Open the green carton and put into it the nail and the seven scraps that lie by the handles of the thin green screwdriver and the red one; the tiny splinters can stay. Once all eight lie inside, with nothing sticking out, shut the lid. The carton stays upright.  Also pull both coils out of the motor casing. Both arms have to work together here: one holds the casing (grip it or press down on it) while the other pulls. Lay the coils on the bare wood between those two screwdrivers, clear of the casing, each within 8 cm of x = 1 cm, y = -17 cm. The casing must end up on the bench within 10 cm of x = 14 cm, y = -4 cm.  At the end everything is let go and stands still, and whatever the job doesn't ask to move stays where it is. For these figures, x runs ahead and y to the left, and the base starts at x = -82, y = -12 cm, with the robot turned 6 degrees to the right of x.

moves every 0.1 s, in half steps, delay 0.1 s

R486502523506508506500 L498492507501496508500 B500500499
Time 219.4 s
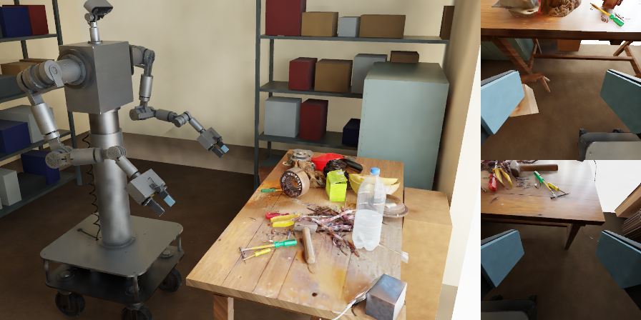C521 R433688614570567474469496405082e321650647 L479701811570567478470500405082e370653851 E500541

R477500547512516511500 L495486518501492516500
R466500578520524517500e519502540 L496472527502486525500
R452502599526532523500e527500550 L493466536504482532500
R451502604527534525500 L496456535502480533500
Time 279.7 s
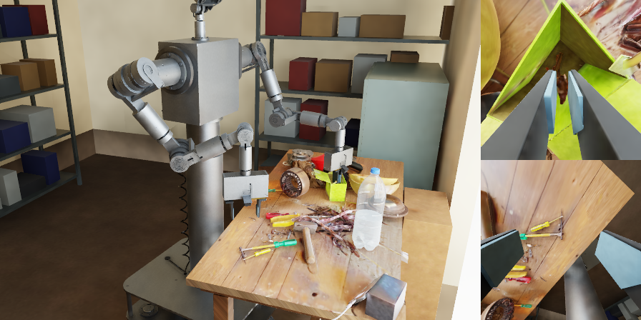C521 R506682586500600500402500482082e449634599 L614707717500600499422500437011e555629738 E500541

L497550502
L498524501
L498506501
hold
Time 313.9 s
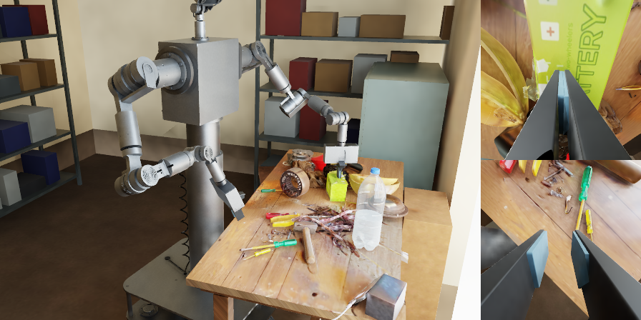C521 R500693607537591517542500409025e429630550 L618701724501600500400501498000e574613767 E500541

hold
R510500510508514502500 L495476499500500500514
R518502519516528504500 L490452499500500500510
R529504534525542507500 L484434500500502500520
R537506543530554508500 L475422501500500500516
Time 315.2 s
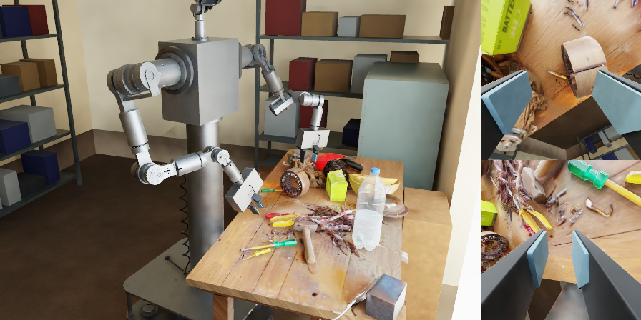C521 R520697629547584525443551435025e428640585 L578682726486599499417488445071e562618783 E500541

R528504537525542507500 L416498507502468511505
R521500527518530503500 L440498505501480506500
R510500513509514504500e508478507 L471498503501488502500
R501496506e509490488 L490496503e486500496
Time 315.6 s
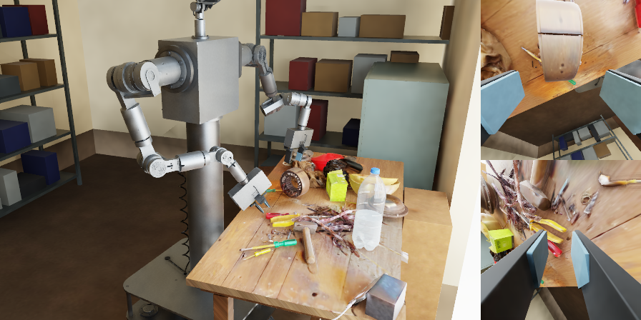C521 R526698635551582525426557463025e429638597 L562682728480598497433484428082e553622787 E500541

Le496510493
hold
hold
hold
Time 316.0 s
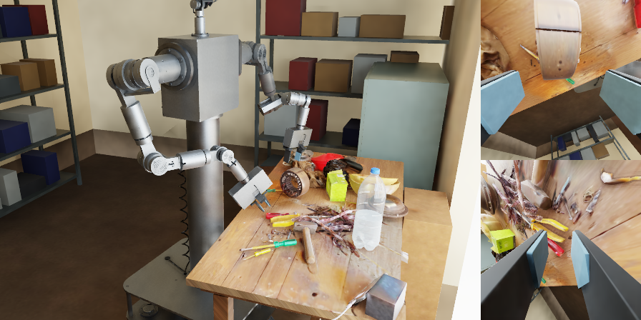C521 R526697636551582525426557464025e430636596 L562682728480598496433484427082e551622786 E500541

L500500484500504500500 B500505506
L499500466 B500510511
L500498461500504500500 B500514516
L499498462500506500500 B500517518
L499498462498506501500 B500518520
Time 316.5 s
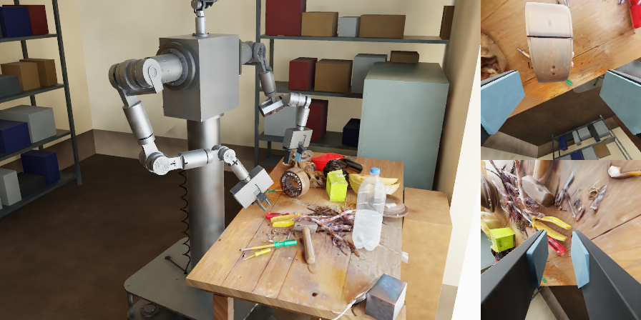C521 R528697639550582526427557463025e432636597 L561682725480598497432484429082e552623784 E500541

L498498460498506501500 B500518520
L500500462 B499518520
L500500462500504500500 B499518520
L498498461500506500500 B499518520
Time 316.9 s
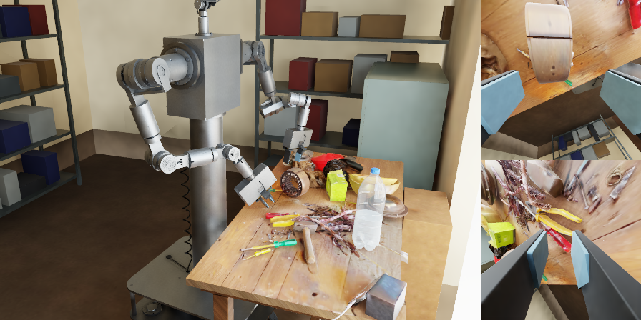C521 R531697646549582528428557460025e437636600 L561682725479598496432483429082e552625784 E500541

L498498461500506500500 B500518520
L499500461500506500500 B500519520
L500500462 B500519520
L499498461500504500500 B500519520
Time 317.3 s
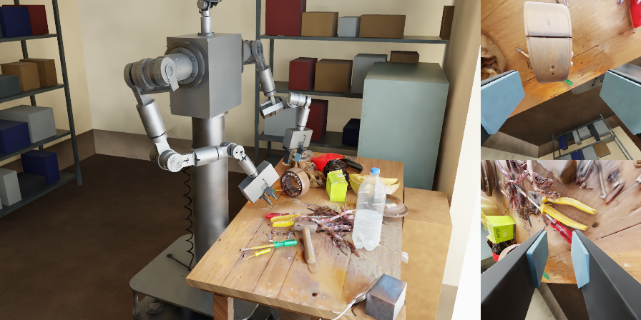C521 R535697653548582530430557457025e442636604 L561682725479598497432483429082e552626783 E500541

L498498461500506500500 B500518520
L498500461499506498500 B500518520
L499500463500506500500 B500518521
L499498461 B499518521
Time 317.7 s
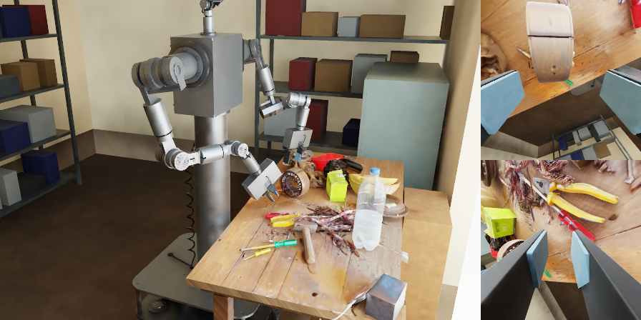C521 R538697660547582532431557454025e447636607 L561682725480598497432484429082e552626783 E500541

L499498461498504501500 B499518520
L498500462497506499500 B499518520
L498500462500506500500 B500518520
L498498460500506500500 B500518520
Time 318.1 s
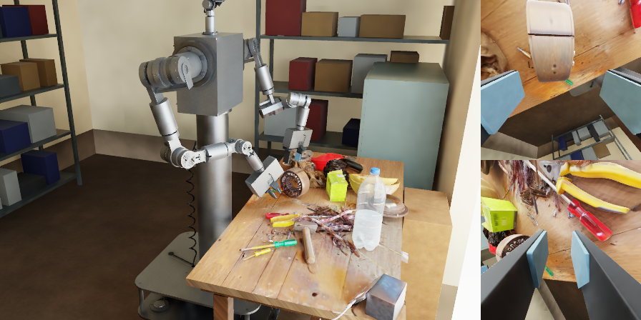C521 R540697668546582534433557451025e452636611 L561682725480598496432483428082e551626784 E500541

L500498460 B500518520
L500500462500504500500 B500518520
L498498463500506500500 B500518520
L498498463500506500500 B499518520
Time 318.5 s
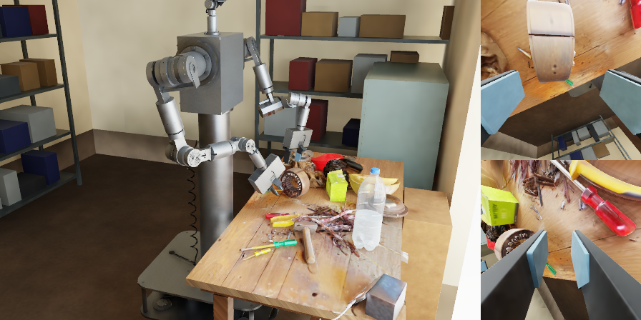C521 R543697675544582535435557449025e457636615 L561682725480598496432483428082e551625784 E500541

L498498461500506500500 B499518520
L499498461500506500500 B499519521
L499500461 B499519520
L497500461500504500500 B499519520
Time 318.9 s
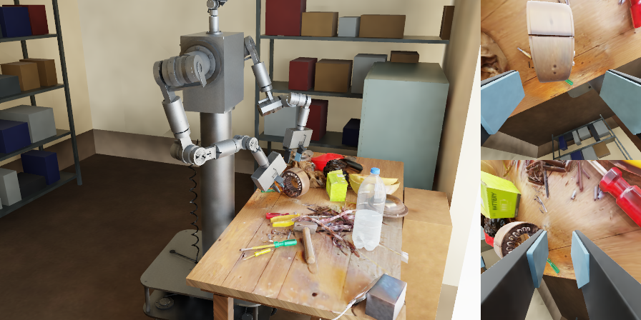C521 R545697683543582537437557446025e462636620 L561682725480598496432483428082e550624783 E500541

L498498461500506500500 B499518520
L498498461500506500500 B499518520
L499498461500506500500 B499518520
L499498463500506500500 B498518520
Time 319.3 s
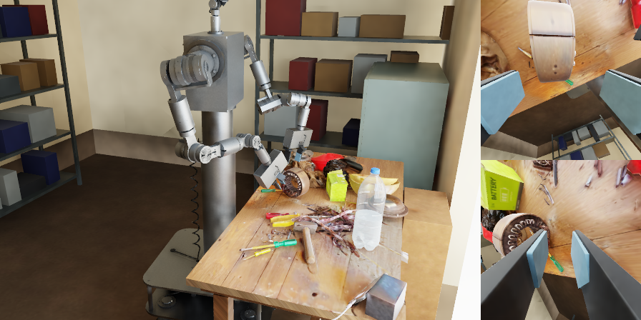C521 R547697690541582539440557444025e466636624 L562682725480598497432484428082e549621784 E500541

L500498463500506500500 B498518520
L498498462 B498518521
L498498462500504500500 B499518520
L500500478 B499514515
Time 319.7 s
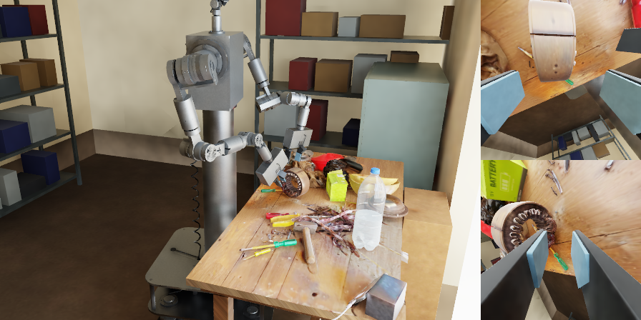C521 R548697698540582540442557441025e470636628 L562682726480598497433484428082e548619784 E500541

L499498494 B499509509
hold
hold
hold
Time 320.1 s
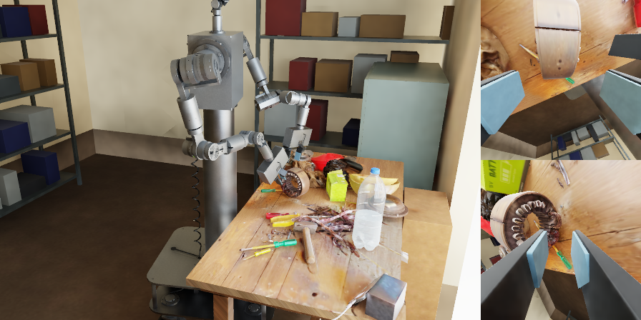C521 R549697702539582541443557440025e472636631 L561681728480598496433483427082e547618786 E500541

hold
hold
R506510501501490494500 L503510495495500485500
R513518504502480489500 L505520493491500469500
R521530505502470488500 L499526494488500464500
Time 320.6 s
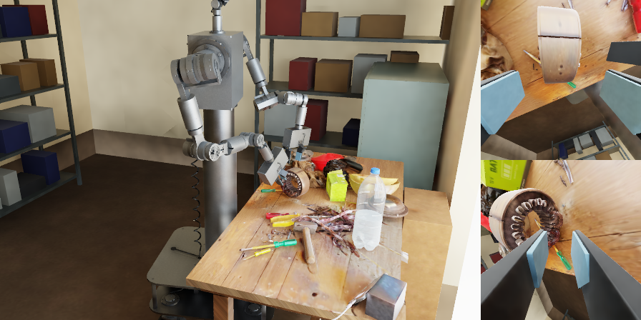C521 R549699703539581544448559438025e474636629 L563682727489599493432488428082e544621788 E500541

R528536507504462485500 L501528492487500460500e419562526
R531538505503462483500 L499528496491500473500e420550507
R531538505503462481500 L493526495496500487500
R531538505503462483500 L499522496499500492500
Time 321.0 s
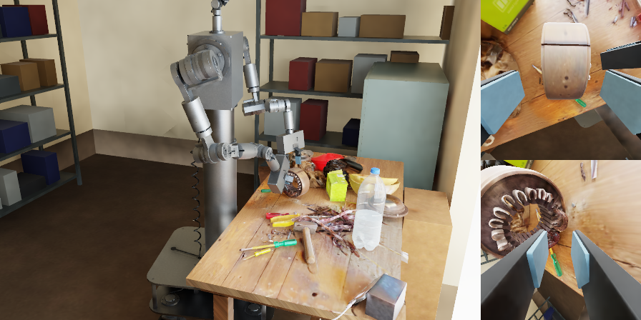C521 R554706706533575558475566429025e487633623 L564688726513598486431499428082e531631793 E500541

R529536505503462483500e620442492 L502522498e467512485
R527526502502472486500 L502520498500500500488e462514480
R527526493500478488500e567478513 L497520494498500502488
R524514496498486490500e534496508 L502512498500500502460
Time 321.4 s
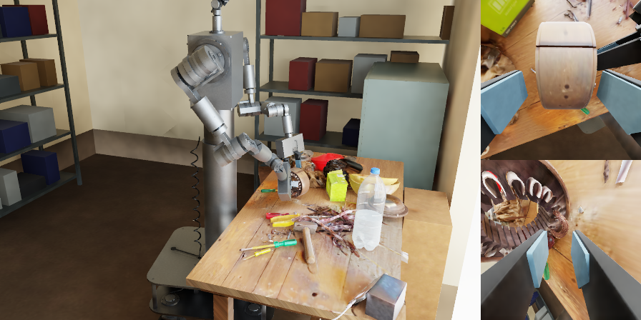C521 R558713707525570567499569428025e504626621 L564693725516598486431500428073e525633791 E500541

R512502500 L500508500500500500460e484514487
L500500500500500500460e482506489
L498502498500498500460
L500500500500500500460
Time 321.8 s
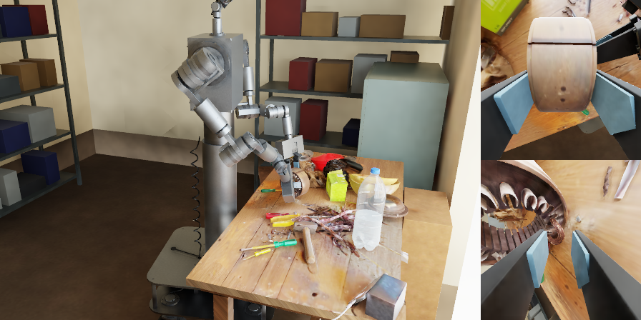C521 R561714707525570568504569428025e508625622 L564694725515598485430500428055e523636790 E500541

L500500500500500500460
hold
hold
hold
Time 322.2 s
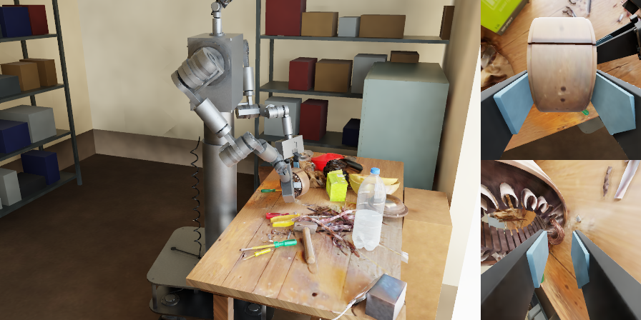C521 R561714707525570568504569428025e508625622 L564694725515598486431500428055e523636790 E500541

hold
R501508506
R502514512
R500512514
R500510514
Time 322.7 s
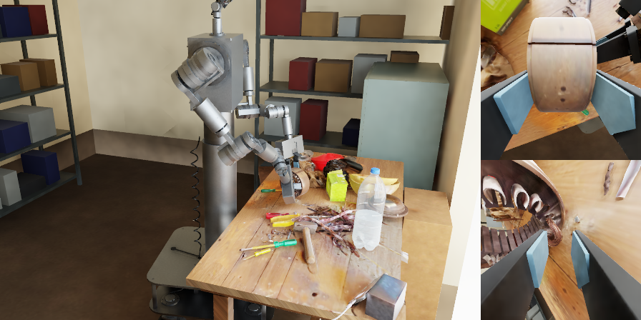C521 R561716708525570567504568427025e507626626 L564694725515598486431500428055e523636789 E500541

R502510514
R504512510
R503506506
hold
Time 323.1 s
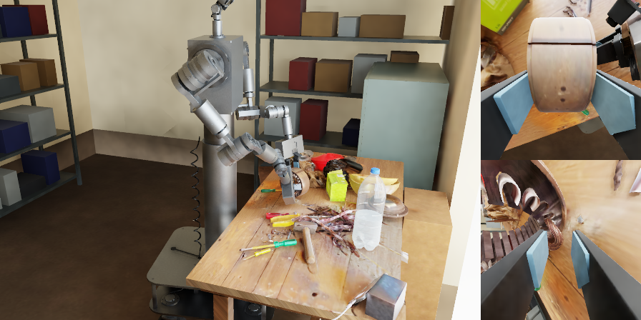C521 R561718710525570567504568427025e506628629 L564694725515598486431500428055e523638789 E500541

hold
hold
hold
R499504506
R500508510
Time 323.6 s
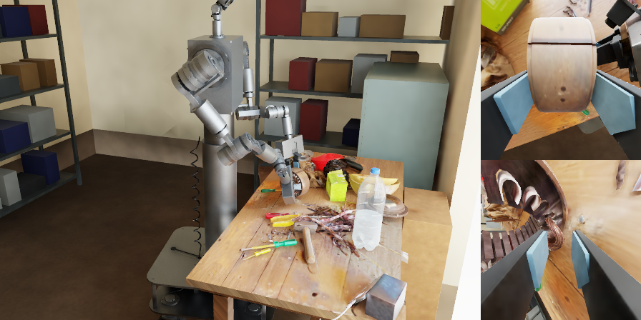C521 R561718711525570567504568427025e506628629 L564694725515598486431500428055e523638789 E500541

R501508506500500500474e498506512
R501504504500500500474
R502504502500500500489
R500500502500502502490
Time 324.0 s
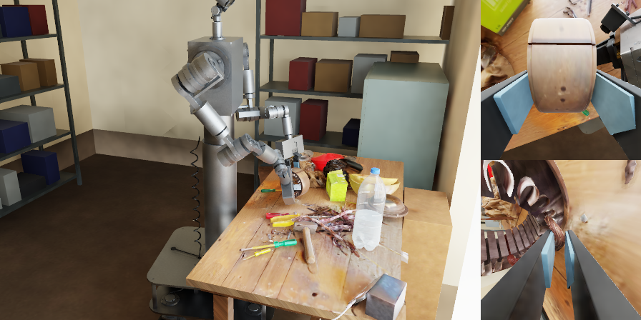C521 R561719712524570567505568427011e506629630 L564694725515598486431500428055e524639789 E500541

R500500500500502500490
hold
hold
hold
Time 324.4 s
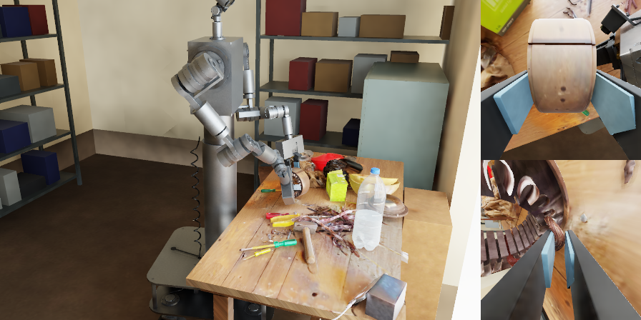C521 R561719712525570567504568427010e506630630 L564694725515598486431500428055e524639789 E500541

R495502495
R492500489
R489500486
R489502484
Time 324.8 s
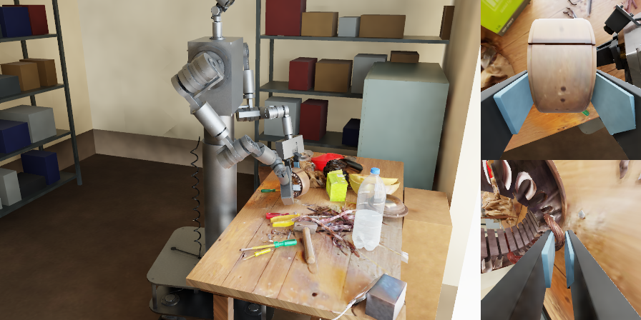C521 R560719711525570567503568427010e505630627 L564694725515598486431500428055e524639789 E500541

R482502477
R477500469
R477502469e484512454
R477502473e481510461
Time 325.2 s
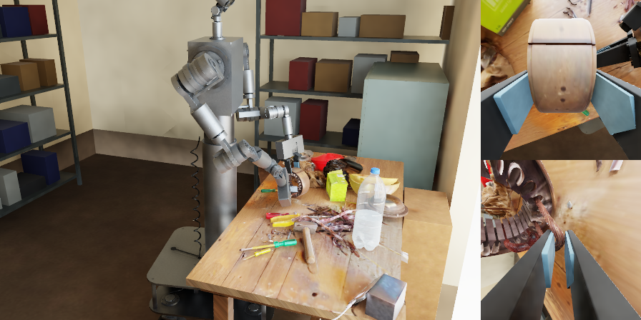C521 R556719706525570567503568427010e503632619 L564694725515598486431500428055e524639789 E500541

R485502482
R495500495
hold
hold
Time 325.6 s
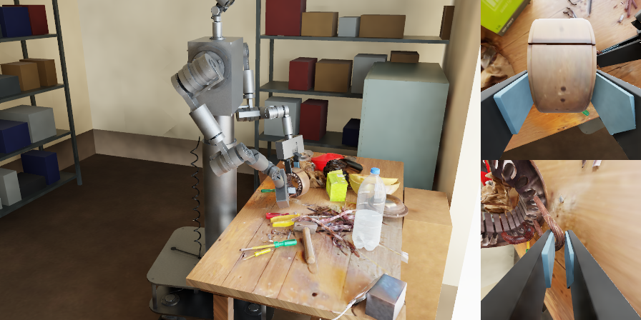C521 R554719703525570566503568427010e501633614 L564694725515598486431500428055e524639789 E500541

hold
hold
hold
R483496493
R466494481
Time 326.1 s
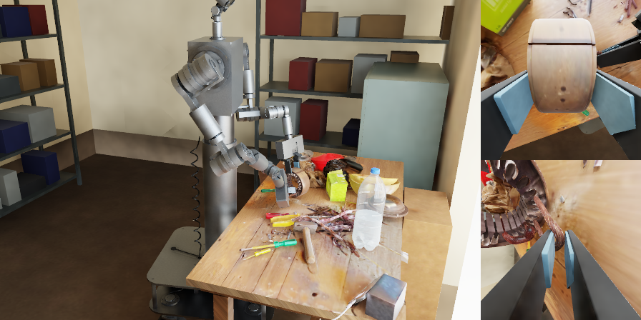C521 R554718703525570567504568427010e499634613 L564694725515598486431500428055e524639789 E500541

R448496470499508506490
R435496462496516513490
R435502464492538526490
R442510469486556535490
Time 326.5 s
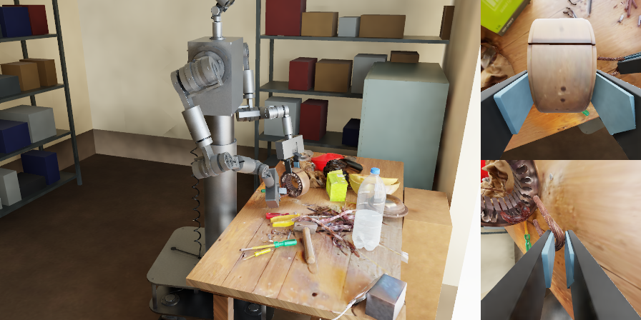C521 R542717696527574561491565425010e484640609 L564694725515598486431500428055e524639789 E500541

R457510485490542526490
R471510497496524515490
R489514496499512508490
R496518501
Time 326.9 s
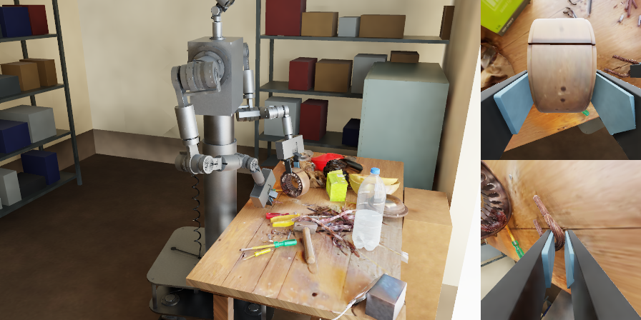C521 R534720692529583549460556428010e468644616 L564694725515598486431500428055e524639789 E500541

R500512500
hold
hold
hold
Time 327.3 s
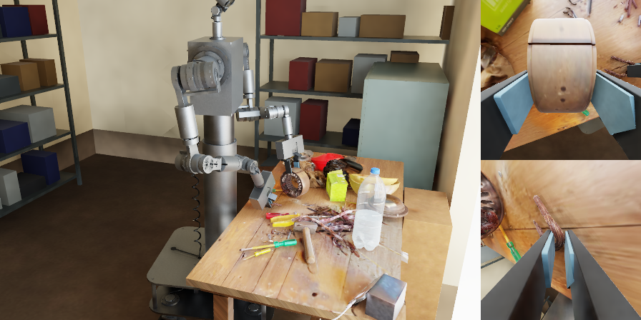C521 R534722691528583548459556428010e468644616 L564694725515598486431500428055e524639789 E500541

hold
R502500500500500500514
R502500500500500500511
R494484491
R489468482
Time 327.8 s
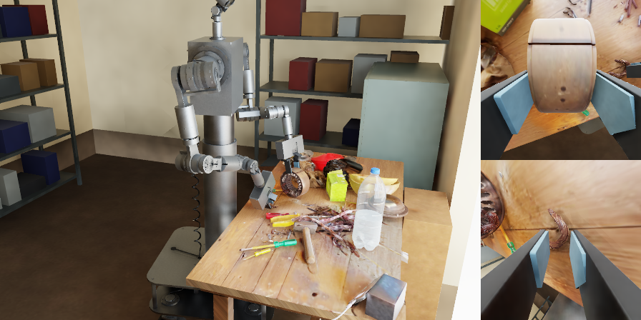C521 R534721692528583549459556428022e467644616 L564694725515598486431500428055e524639789 E500541

R500468498508520509500
R509470519515538518500
R518476544520552525505
R528484560526564532505
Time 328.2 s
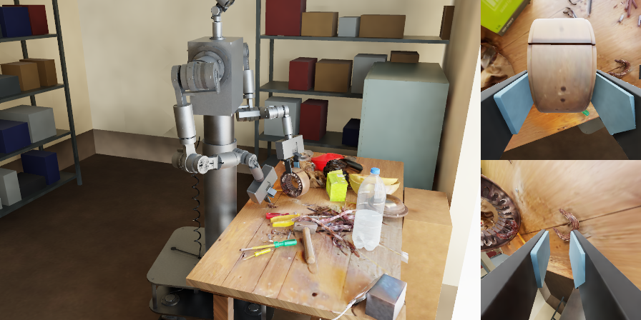C521 R535714693531582549441557443023e463644620 L564694725515598486431500428055e524639789 E500541

R530486568528566532506
R530486568528564532500
R527488566528564532508
R531486566526566532507e523482563
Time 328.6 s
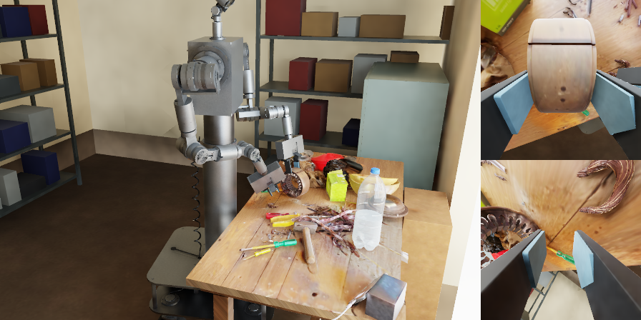C521 R542711706536580548411544492032e462642640 L564694725515598486431500428055e524639789 E500541

R527486566526562532500e548490520
R530488558523558527500
R523502539513532514500
R518514523503508504500
